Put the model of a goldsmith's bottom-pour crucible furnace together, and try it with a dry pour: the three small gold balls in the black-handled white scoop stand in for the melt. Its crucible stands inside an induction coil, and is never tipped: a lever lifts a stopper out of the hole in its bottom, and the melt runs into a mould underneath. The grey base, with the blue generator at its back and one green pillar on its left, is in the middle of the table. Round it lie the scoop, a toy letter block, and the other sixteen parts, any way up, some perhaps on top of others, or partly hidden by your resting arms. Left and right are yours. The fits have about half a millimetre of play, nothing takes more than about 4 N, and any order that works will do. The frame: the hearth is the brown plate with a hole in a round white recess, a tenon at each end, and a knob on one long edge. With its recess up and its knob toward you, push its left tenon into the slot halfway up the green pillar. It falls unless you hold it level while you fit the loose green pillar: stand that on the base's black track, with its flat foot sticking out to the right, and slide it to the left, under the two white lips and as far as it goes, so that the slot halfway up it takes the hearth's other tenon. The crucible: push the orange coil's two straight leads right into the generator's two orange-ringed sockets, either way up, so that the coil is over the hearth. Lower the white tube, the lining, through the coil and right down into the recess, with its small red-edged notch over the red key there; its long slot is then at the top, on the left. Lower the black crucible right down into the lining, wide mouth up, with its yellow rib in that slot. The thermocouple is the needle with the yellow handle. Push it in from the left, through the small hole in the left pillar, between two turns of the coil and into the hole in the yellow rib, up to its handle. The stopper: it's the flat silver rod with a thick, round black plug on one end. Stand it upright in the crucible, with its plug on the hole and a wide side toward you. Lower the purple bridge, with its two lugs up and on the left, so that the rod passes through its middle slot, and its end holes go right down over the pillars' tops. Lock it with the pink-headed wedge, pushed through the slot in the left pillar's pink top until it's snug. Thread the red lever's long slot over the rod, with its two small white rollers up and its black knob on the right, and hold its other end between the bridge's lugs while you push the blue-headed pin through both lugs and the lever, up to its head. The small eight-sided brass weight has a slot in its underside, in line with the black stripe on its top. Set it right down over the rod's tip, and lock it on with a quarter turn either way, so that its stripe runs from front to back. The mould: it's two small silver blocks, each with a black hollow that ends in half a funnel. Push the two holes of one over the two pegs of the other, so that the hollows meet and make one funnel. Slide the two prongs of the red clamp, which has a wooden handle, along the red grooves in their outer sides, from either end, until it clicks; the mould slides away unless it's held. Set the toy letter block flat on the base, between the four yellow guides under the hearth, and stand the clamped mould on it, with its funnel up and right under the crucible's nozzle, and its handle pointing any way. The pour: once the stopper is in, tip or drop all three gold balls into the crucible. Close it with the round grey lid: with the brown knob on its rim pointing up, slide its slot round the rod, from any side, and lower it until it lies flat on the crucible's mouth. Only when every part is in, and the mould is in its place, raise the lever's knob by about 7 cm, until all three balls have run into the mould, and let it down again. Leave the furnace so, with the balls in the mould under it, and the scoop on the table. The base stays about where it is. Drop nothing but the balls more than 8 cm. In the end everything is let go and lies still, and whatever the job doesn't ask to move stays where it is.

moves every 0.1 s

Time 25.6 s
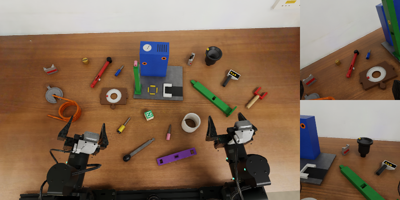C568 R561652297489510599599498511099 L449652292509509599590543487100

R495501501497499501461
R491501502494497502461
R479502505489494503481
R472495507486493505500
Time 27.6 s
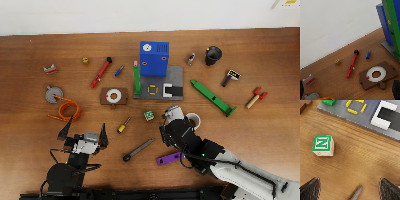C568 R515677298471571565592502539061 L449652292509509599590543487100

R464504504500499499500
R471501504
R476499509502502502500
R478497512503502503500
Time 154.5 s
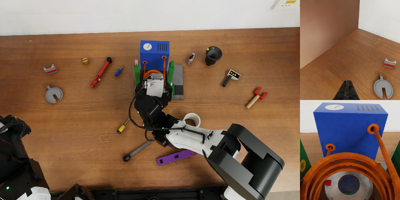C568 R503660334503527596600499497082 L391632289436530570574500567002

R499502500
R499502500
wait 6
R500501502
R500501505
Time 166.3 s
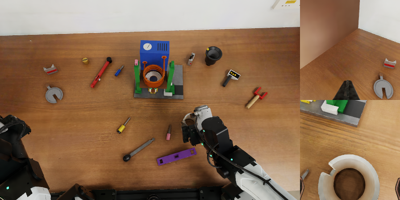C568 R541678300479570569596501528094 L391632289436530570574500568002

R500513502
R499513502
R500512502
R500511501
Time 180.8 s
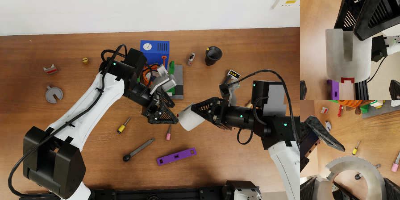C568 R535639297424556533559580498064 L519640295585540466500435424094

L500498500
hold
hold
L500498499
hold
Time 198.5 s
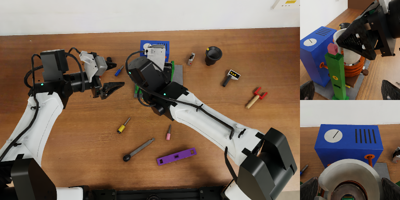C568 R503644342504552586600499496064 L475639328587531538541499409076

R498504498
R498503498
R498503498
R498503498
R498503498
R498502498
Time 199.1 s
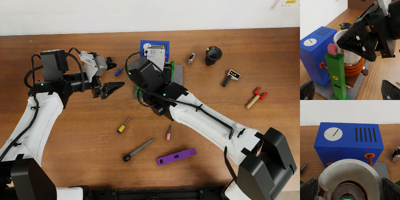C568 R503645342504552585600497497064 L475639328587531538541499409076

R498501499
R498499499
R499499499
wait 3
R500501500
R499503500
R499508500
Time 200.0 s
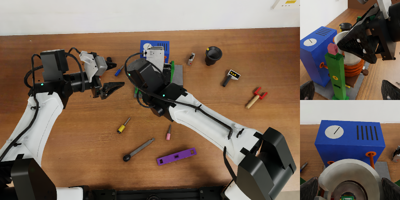C568 R503645342504552585600497497064 L475639328587531538541499409076

R499512500
R500513499
R501512499
R500510500
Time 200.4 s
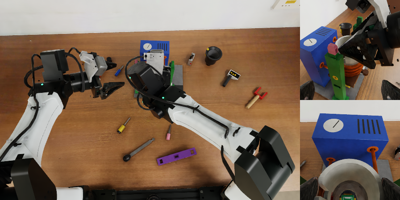C568 R503649342504552585600497497064 L475639328587531538541499409076

R499509500
R500510500
R500509500
R500508500
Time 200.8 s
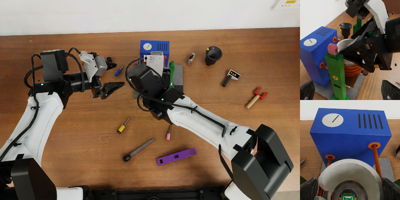C568 R503652342504552585600497497064 L475639328587531538541499409076

R500505500
R500504500
R500502500
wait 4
R500502500
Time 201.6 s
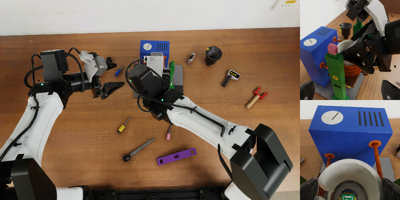C568 R503652341504552585600497497064 L475639328587531538541499409076

R500503500
R500504501
R500505502
R500505502
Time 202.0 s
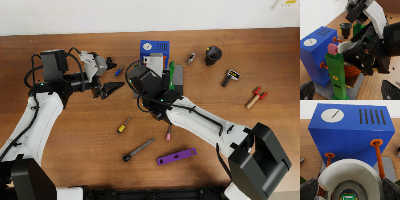C568 R503654342504552585600497497064 L475639328587531538541499409076

R500504503
R500503502
R501503502
R501502503
R501502502
R501502502
R501502502
R501502502
R501502502
R500502502
R500502501
R499502501
R499502501
R499502501
R499502501
R499502501
R499501500
R500500500
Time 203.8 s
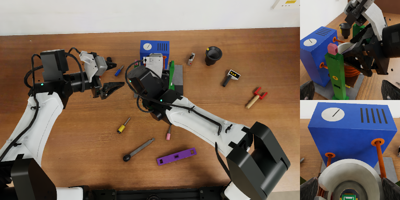C568 R502654342504552585600497497064 L475639328587531538541499409076

R500500500500500500514
R500500500500500500505
hold
R500497499
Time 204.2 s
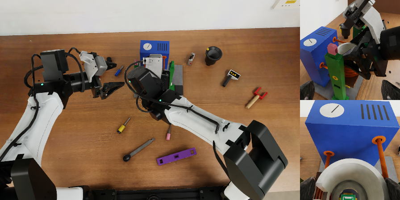C568 R502656342505552585600496497069 L475639328587531538541499409076

R500494499
R500494499
R500494499
R500494499
R500494499
R500494499
R500495499
R500495499
R500495499
R500495499
R501495500
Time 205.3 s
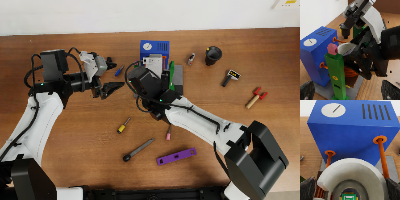C568 R502655342503553585600497498069 L475639328587531538541499409076

R501496500
R501497500
hold
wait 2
R501498497 L491492497
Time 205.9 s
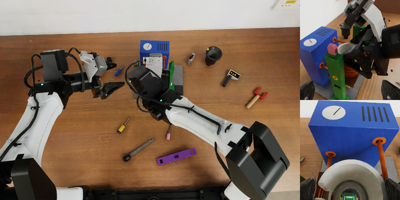C568 R502655342503552585600497498069 L475639327587531538541497409076

R500497494 L483485494
R500494490 L476474493503501501500
R499493485 L475462495509501501500
R498491478 L484468499512502502500
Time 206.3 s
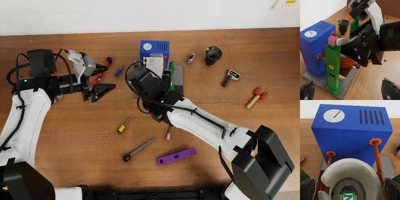C568 R502652339503552585600497498069 L468635323587533537542489410076

R498490473 L492479502512503502500
R499493478501502500531 L498488503509503502500
R500496485501502500531 L498491504507502501500
R501500492500502500515 L498492505505501501500
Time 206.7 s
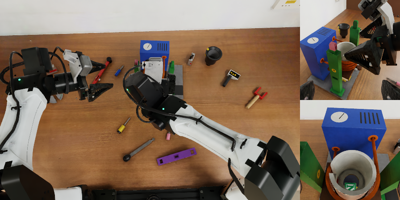C568 R502647333503551586600498498099 L467632323588531537540495409076

R500501494498502501500 L498493505504500501500
R496488492494503505500 L498495504
R492473491492504510500 L498499502
R487454490493505517500 L499499502
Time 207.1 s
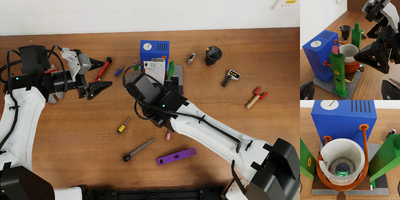C568 R504646330507561579600495495099 L467630324587531538540498408076

R487448488493506520500
R489453486493506520500
R494457486493508520500
R500460484493509518500
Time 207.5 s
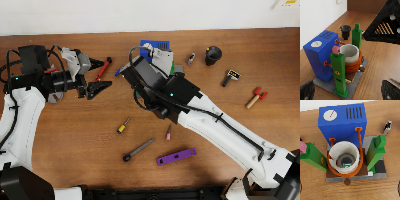C568 R506632324505570572599506487099 L467630324587531538540499408076

R501466486494509516500
R506477506500509513500
R513488523504510508500
R513497525503508504500
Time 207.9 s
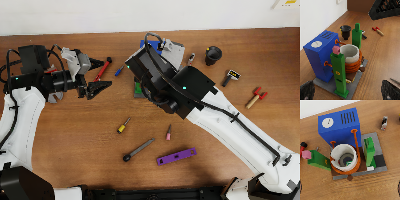C568 R509625325505571570596515478099 L467630324587531538540499408076

R517503530504508500500
R517507535505508498500
R523513540505508494500
R519518531502506492500
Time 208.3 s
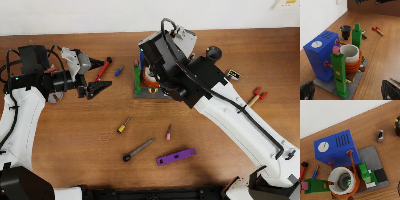C568 R515621334508565575593522471099 L467630324587531538540499408076

R521526529501506489500
R524530530500507489500
R531531535501509488500
R525530527499507488500
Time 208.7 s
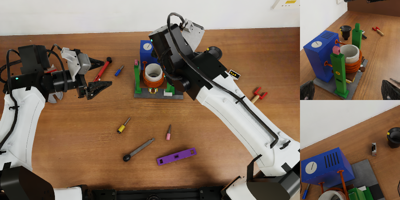C568 R523623343516560578592519466099 L467630324587531538540499408076

R527530525498507488500
R530529526499507488500
R537530530500509488500
R530530522498507488500
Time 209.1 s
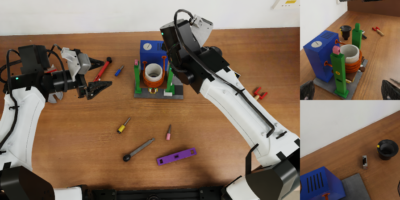C568 R531625350524556579590517460099 L467630324587531538540499408076

R530531520497507488500
R533530521498508489500
R540531524498509488500
R532531518496508489500
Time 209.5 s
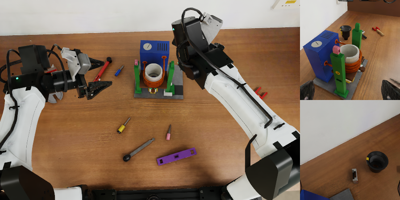C568 R542628356535550579587513453099 L467630324587531538540499408076

R533531515495508489500
R535530515496508489500
R543531517497510489500
R535531513495508490500
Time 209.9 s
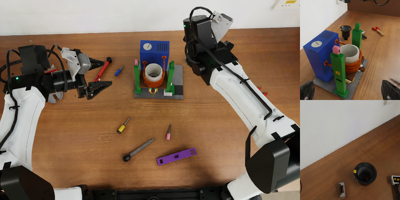C568 R553630361544546577584509446099 L467630324587531538540499408076

R535533511495508489500
R537532511496508489500
R545535511495510489500
R534534507493508490500
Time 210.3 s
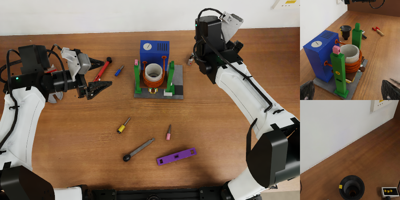C568 R565633364553541574580506440099 L467630324587531538540499408076

R523543510494507491500
R515551514497505491500
R514553512495505492500
R509562507493504492500
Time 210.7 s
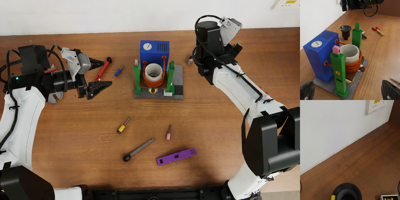C568 R568640368558535573577504437099 L467630324587531538540499408076

R501560507496502493500
R495563508497501493500
R495558504494500493500
R494558500493500494500
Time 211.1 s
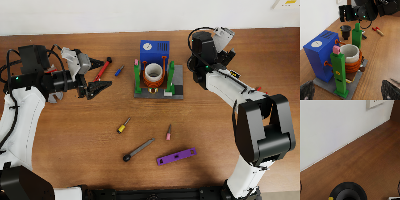C568 R568652371560530574577504436099 L467630324587531538540499408076

R492553498496500495500
R491552497496500495500
R492553495494500494500
R493548495494500495500
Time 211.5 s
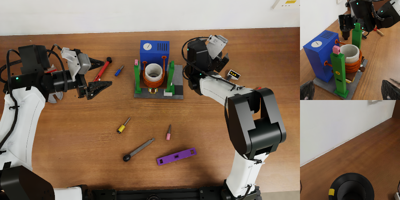C568 R567660371560527575577505436099 L467630324587531538540499408076

R495540495494500495500
R495537495495500496500
R496535495495500496500
R496536494494500496500
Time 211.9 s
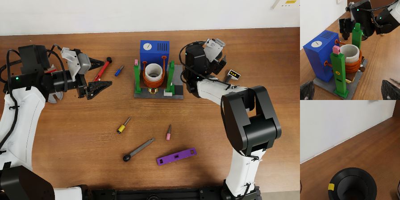C568 R566663371561525575577506436099 L467630324587531538540499408076

R496537493494500496500
R495536493495500496500
R495536493494500496500
R496534494494500496500
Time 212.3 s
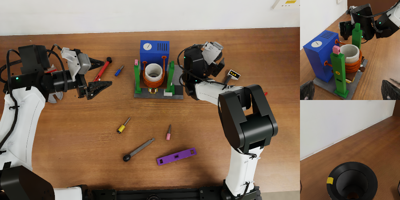C568 R565666370561524576577505436099 L467630324587531538540499408076

R497530495494500497500
R497527495494500497500
R497526495494500497500
R497527495494500497500
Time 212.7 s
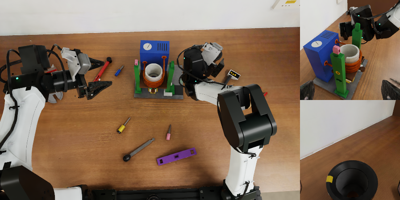C568 R565667370561524575577505436099 L467630324587531538540499408076

R497527495494500497500
R498523495495500498500
R499512497497500498500
R500502499
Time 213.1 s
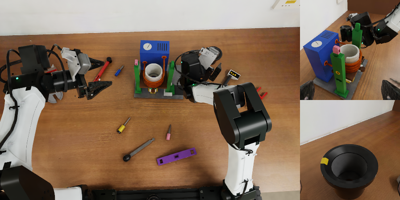C568 R565674369562526574577500436099 L467630324587531538540499408076

hold
hold
hold
R504501504
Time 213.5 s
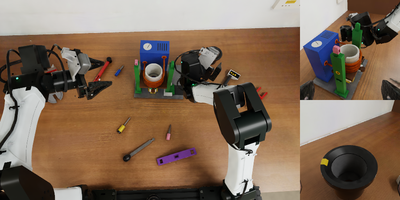C568 R565673369562526574577499436099 L467630324587531538540499408076

R508502508500499501500
R511504512
R512503516
R514499518
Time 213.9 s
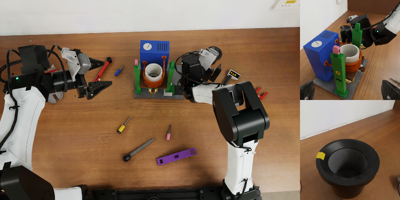C568 R566677369562527574577497437099 L467630324587531538540499408076

R512494519502499502500
R509491519503499502500
R508491519503499502500
R510493517503499502500
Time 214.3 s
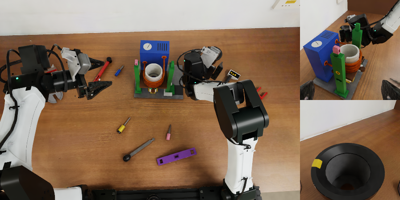C568 R568678372562527574577497437099 L467630324587531538540499408076

R510494516503499502500
R509493515503499502500
R507491515503499502500
R506490513503499502500
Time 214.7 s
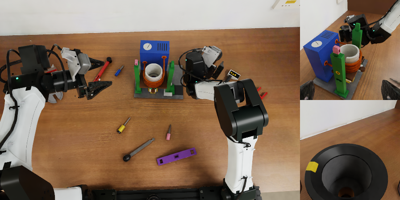C568 R569679373561528574577497437099 L467630324587531538540499408076

R506490512503499502500
R506491511503500502500
R505490511503500502500
R505490511503500502500
